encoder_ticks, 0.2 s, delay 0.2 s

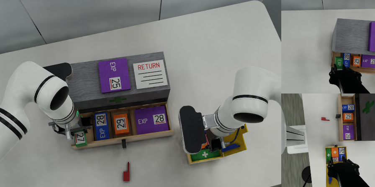R joints 52 82 -138 -96 69 80 -22, 287 -173 87, 0 2 -100, 100 -6 0, 45. L joints -66 -91 136 59 -76 -78 315, 380 160 87, 0 1 -100, 1 -100 -1, 28. Camera 164 37 900, 33 -7 -94, -22 -98 0
2643,2984,478,960,2833,2958,1799,45,1302,1011,3599,2724,1183,1158,5633,28

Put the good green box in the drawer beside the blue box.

2643,2984,478,960,2833,2958,1799,45,1280,989,3597,2651,1172,1168,5713,22
